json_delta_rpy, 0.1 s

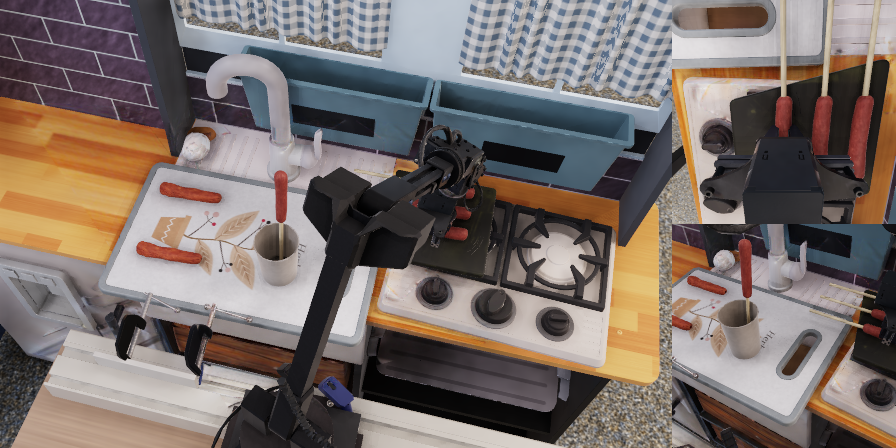R 340 -121 44, 0 8 -100, 100 -3 0, 12. Camera -223 -94 878, 54 11 -84, 22 -98 1

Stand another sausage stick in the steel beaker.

{"arm": {"position": {"x": 0.4, "y": -0.3, "z": 2.0}, "grip": 0.12}}
